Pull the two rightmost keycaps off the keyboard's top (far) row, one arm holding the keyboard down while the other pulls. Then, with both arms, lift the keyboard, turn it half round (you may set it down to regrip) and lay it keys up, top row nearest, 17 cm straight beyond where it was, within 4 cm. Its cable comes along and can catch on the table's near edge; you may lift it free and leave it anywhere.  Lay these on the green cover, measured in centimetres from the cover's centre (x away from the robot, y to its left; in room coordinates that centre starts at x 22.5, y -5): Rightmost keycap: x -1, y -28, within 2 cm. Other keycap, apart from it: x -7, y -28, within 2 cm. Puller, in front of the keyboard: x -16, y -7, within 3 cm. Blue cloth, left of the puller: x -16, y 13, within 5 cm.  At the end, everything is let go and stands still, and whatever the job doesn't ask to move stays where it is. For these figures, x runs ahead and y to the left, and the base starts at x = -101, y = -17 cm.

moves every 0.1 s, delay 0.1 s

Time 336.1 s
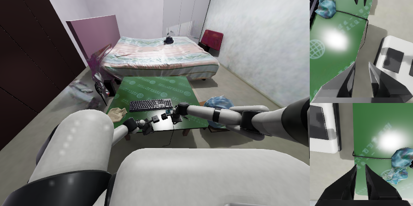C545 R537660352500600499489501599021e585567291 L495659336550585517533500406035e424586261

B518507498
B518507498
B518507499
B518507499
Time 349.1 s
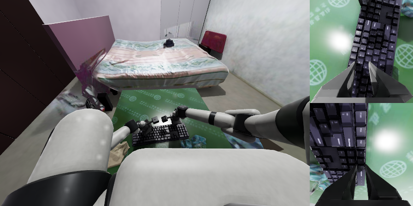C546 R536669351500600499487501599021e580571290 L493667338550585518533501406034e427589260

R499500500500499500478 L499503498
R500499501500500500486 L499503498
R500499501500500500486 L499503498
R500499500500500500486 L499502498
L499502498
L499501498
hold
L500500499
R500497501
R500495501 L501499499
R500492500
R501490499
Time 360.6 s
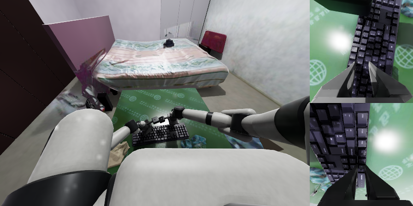C546 R531668350501600500486500599018e578572291 L493667338550585518534501406034e427589260

R501502500 L500500500
hold
hold
hold
R501500500500500500482
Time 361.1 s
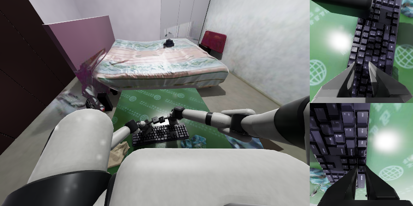C546 R531669350501600500486500599018e578572291 L493667338550585518534501406034e427589260

R500500500500500500482
R501500499499500500486
R501501499499500500486 L500499500
R501500499499500500486
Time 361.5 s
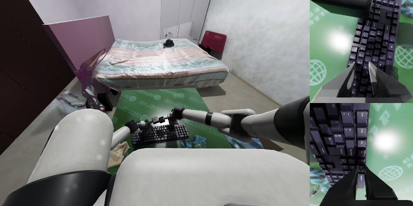C546 R531669350501600500486500599015e578572291 L493667338550585518534501406034e427589260

L499499500
L499500500
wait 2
R501498499
R500496499
R500492500
R501489501
R499483500
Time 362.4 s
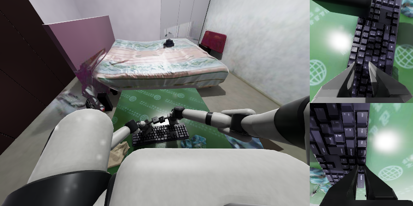C546 R531668350501600500486500599015e578572291 L493667338550585518534501406034e427589260

R499479500
R502487500
R505495501
R504498499
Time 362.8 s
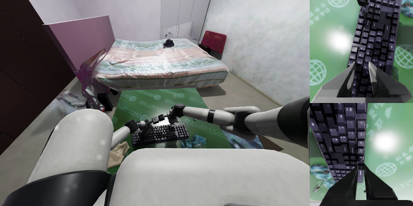C546 R530663351500600500485500599015e580570292 L493667338550585518534501406034e427589260

R503498499
R503499499
R502498499
R502498500
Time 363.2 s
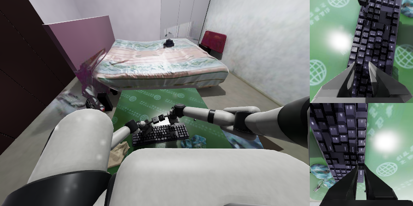C546 R531663350500600500485500599015e580569292 L493667338550585518534501406034e427589260

R501498500
hold
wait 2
R515495501500502500490
R529491501500503500490
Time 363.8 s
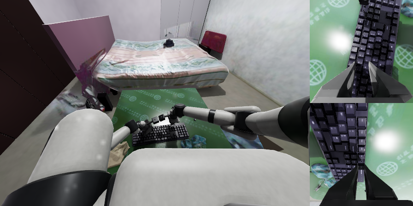C546 R531663350501600500486500599015e580569292 L493667338550585518534501406034e427589260

R537491504501504499490
R538495505501508500490
R534498505501510501490
R534501504501511500490
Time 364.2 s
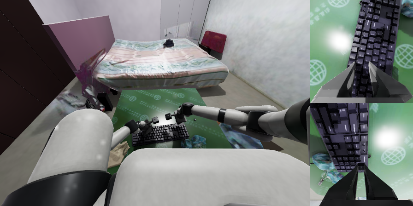C546 R545660350501600499494501600015e588565288 L493667338550585518534501406034e427589260

R535504500500511500490
R536503501501512501490
R535502503501512500490
R537503502501512500490
